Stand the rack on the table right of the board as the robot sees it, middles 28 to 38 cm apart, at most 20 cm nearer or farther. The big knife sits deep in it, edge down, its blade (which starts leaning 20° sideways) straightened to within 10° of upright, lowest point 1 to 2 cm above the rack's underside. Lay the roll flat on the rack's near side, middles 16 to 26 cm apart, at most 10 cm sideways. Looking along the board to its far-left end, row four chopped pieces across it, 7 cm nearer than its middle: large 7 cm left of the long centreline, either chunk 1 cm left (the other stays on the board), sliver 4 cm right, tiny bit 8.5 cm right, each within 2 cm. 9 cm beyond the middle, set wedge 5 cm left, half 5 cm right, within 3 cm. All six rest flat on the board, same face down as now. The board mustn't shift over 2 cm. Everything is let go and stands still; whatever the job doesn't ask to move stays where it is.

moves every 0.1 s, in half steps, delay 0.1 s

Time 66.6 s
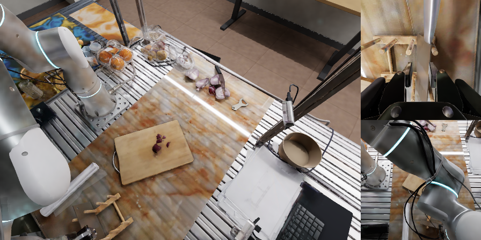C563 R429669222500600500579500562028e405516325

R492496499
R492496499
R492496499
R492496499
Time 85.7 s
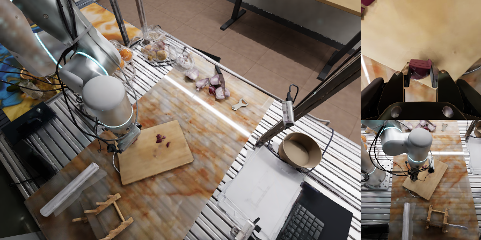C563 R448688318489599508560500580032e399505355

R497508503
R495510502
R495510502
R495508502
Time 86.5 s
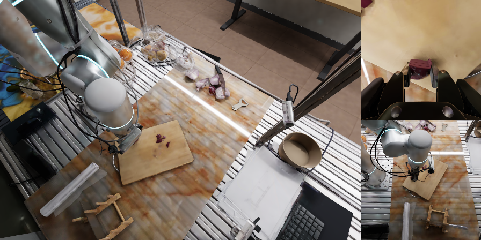C563 R448691318489599508560500580032e401506352

R497508503
R495510502
R495508502
R495506502
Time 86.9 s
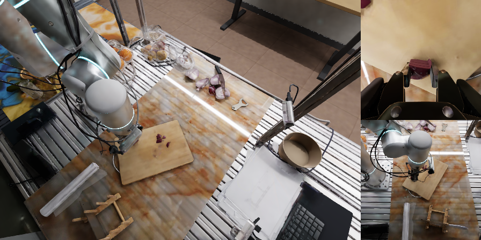C563 R448692318489599508560500580032e402506351

R497502501
hold
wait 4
R497502501500500500515
R499500502500500500515
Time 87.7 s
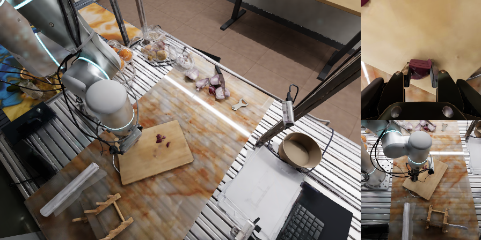C563 R448692318489599508560500580032e403506350

R499500502500500500515
hold
R500488500
R500476500
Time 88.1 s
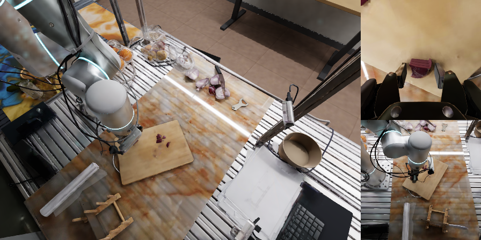C563 R447692318489599509560500580046e402506351

R508466496
R512462491
R511464493
R511474493
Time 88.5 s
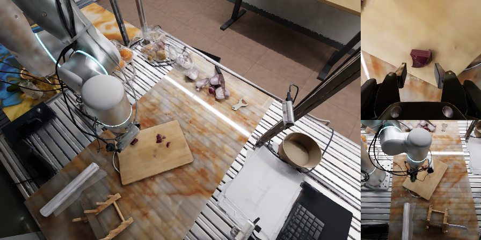C563 R446687319488599509560500580046e398505356

R511486493
R506494496
R503496497
R503498497
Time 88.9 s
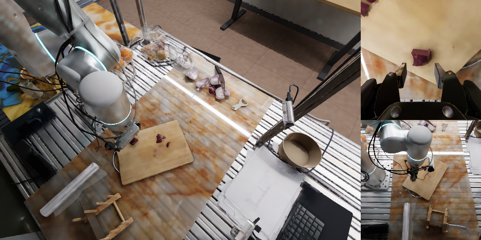C563 R447685318489599509560500580046e396505359

R503498497
R503498497
R503498497
R505498498
R505498498
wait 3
R511500500499494497500e503500499
R537502498499476496500e515502488
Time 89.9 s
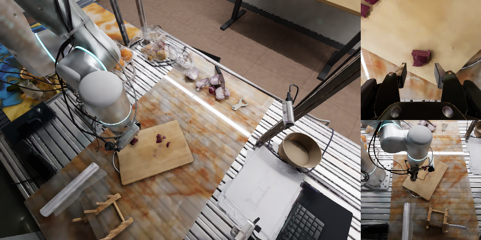C563 R448684318489599508559500580046e396505359

R570506502499452491500e534504476
R600510506498436489500e551506470
R613512516498428489500e566510471
R615514523498426489500e572512477
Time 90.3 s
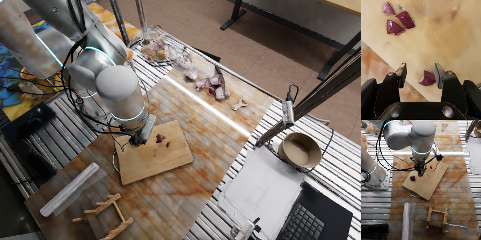C563 R463685319494600504526498597046e403505355

R608514524497432490500e571512485
R587512525496446492500e560510494
R555510518498466495500e541508498
R521506507498486499500e520504499
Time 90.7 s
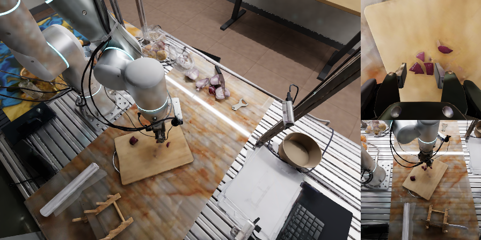C563 R483687323500600500481500598046e414507353

hold
hold
hold
hold
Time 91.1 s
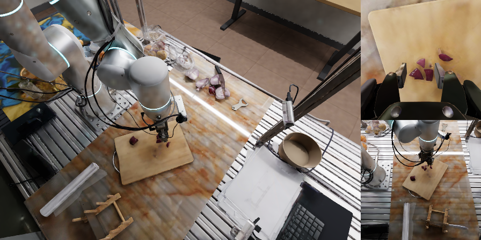C563 R485688324501600499478501597046e416508353

R498506499500502500482
R498510499500502500482
R497512501500500500484
R495512502
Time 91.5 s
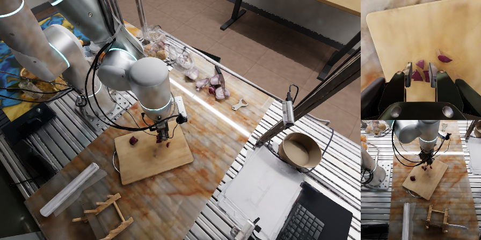C563 R485689323501600499478501598028e417508352

R493510502
R494510500501502503500
R496510501
R497508501
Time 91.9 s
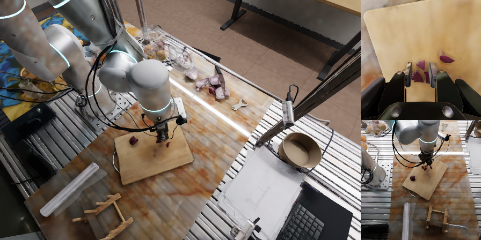C563 R484690324500600500479500598029e419508352

R500506500
R500506500
R497508501
R497508501500502500500
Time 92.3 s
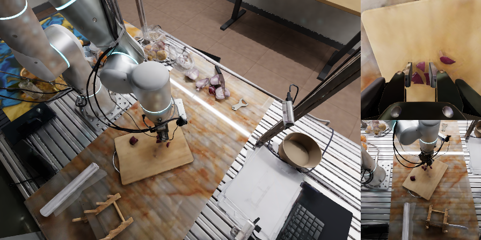C563 R485691324500600500479500598029e420509351

R497508501
R496508501
R496508501
R496508501
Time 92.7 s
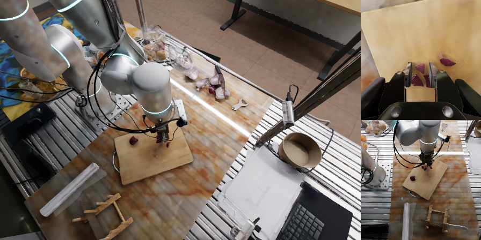C563 R485693323500600500480500598029e422509350

R495506502
R495504502
R495502502
R496502501
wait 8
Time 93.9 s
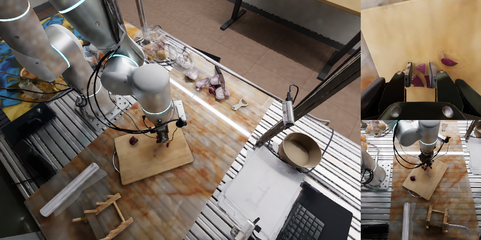C563 R484693324500600500480500598029e422510350

hold
R500500500500502500482
R500500500500502500482
R500500500500500500483
hold
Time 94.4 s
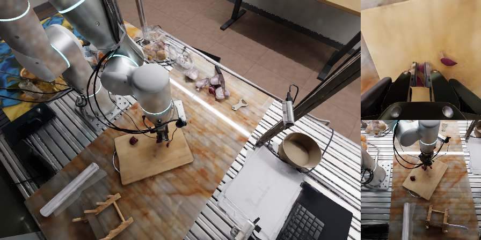C563 R485693323500600500481500598014e422510350

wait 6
R499496502
R499490502
R502478501
R506468500
R511462498
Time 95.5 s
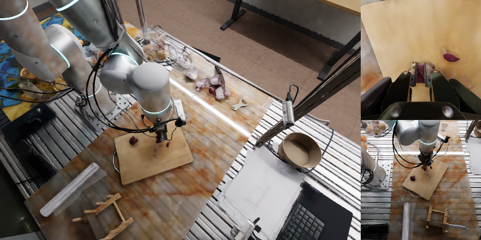C563 R483692324498600500480500598014e420509351

R514464497
R512476496
R512486496
R507494498
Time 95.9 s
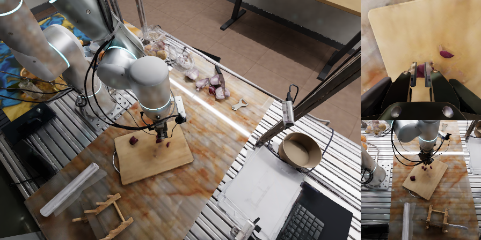C563 R484687324499600500480500598014e415507353

R507494498
R507494498
R507496498
R505496498
R505496498
R505496498
R505496498
R507496498
R505496498
R504496499
R504496499
R504498499
R504498499
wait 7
R492502480e498500495
R474506431e497504478
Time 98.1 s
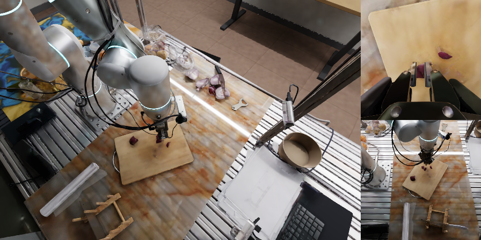C563 R484687323500600500480500598014e415507352

R444510371e496508458
R414516333e489512443
R394516328500506500490e482514438
R391516354500508500490e477514445
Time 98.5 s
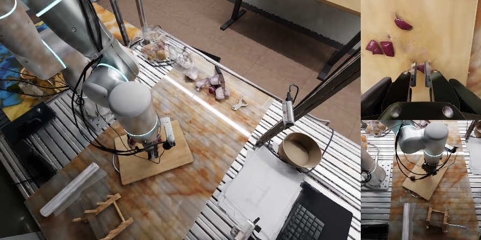C563 R472688299500600500477500597014e413509346

R421512406500506500490e482510462
R464506459e492506482
R493502489
hold
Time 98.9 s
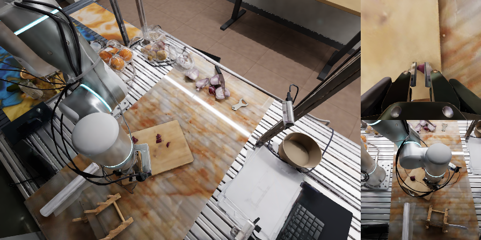C563 R460690283500600500480500598014e410510339

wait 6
R500504500
R500506500
R499506502
R499506502
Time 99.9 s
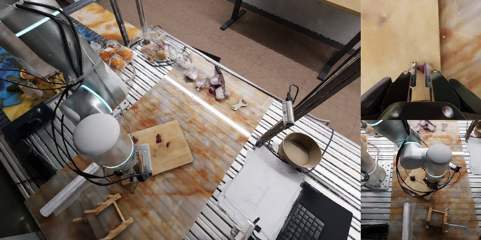C563 R460691283500600500480500598014e410511338

R497508501
R497510503
R497510503
R497508503
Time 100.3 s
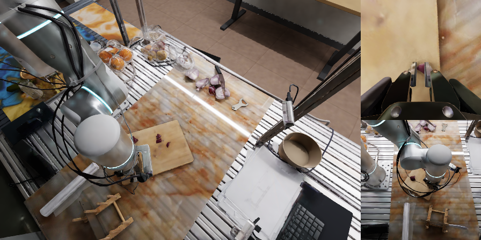C563 R460692282500600500480501598014e411511337

R497508503
R497508503
R497506503
R497504503
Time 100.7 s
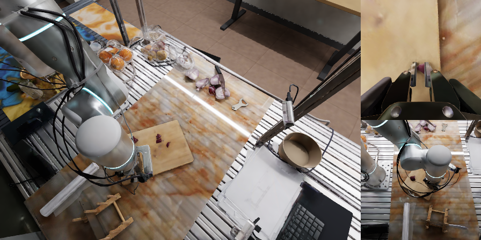C563 R460693282500600500480500598014e412512336

R497502503
hold
hold
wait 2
R500500500500502500514
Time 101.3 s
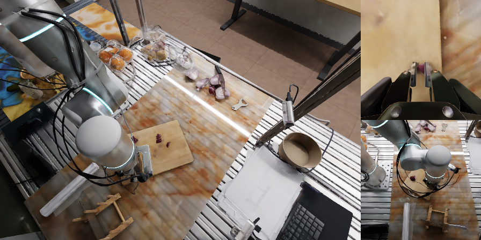C563 R460693283500600500480500598014e412512336

R500500500500502500514
R500498500500500500514
hold
R500486500
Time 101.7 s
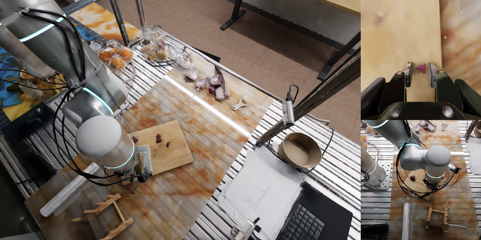C563 R460693283500600500480500598028e412511337

R500474500
R506464496
R509472493
R509484493
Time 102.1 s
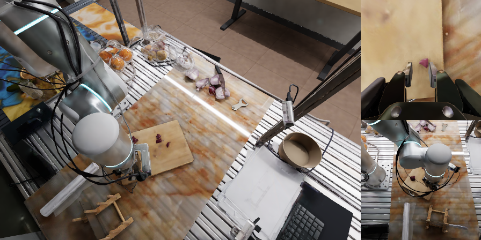C563 R459690283499600500480500598028e410510339

R503494497
R503498499
R503498499
hold
R503498499
R503498499
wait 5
R509498503500492500500e501500503
R529498519500474500500e509500505
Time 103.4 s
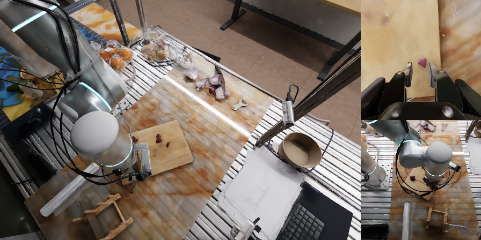C563 R460688283500600500479500598028e409510340

R556498544500450500500e517500511
R578500567500430500500e527500514
R591500584500418500500e532500518
R591500595500414500500e535500521
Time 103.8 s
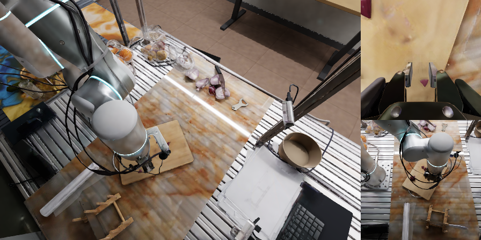C563 R471688292500600500443500582028e413510342

R586500597500414500500e534500523
R572500590500424500500e529500521
R553500572500442500500e521500518
R532500548500464500500e515500512
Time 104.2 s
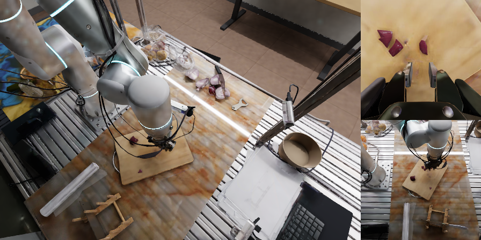C563 R486688309501600500408500539028e418510346

R513502522500484500500e507500505
R502502505
hold
hold
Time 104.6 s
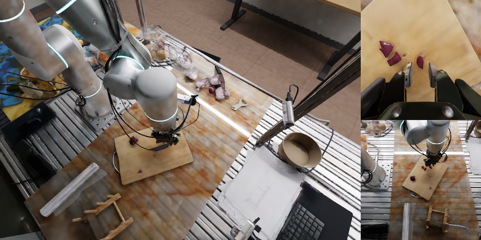C563 R490688314501600500404501528028e420510347

hold
R497506501
R497510501
R497512501
R495512502
R495512502
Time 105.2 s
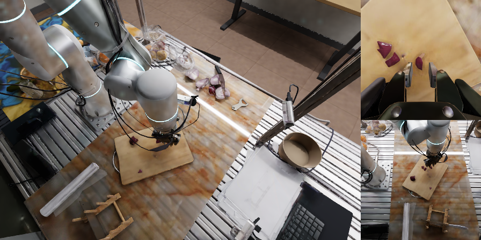C563 R490689314501600500404501528028e421510347

R495510502
R494510500
R496510501
R496510501
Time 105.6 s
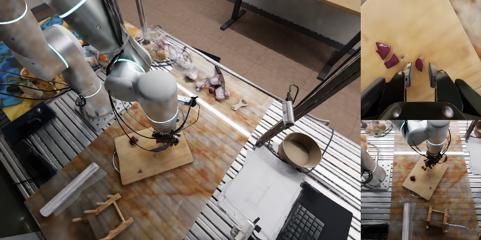C563 R490690314501600500404501528028e422511346

R495510502
R495508502
R495510502
R496510501
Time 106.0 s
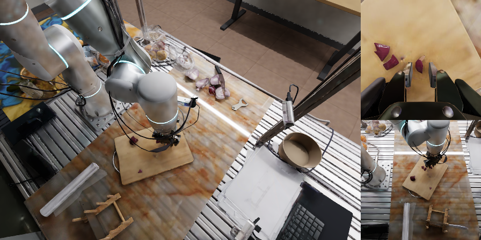C563 R490692314501600500404501528028e423511346

R495510502
R495508502
R495508502
R496506501
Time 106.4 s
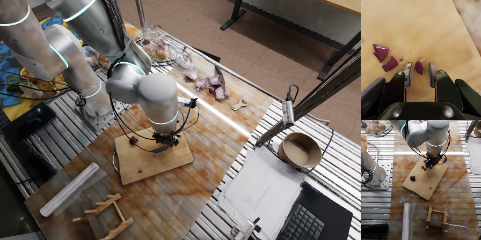C563 R490693314501600500404501528028e424512345

R496504501
R496502501
R497502501
R497502501
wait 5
R498502499500500500479
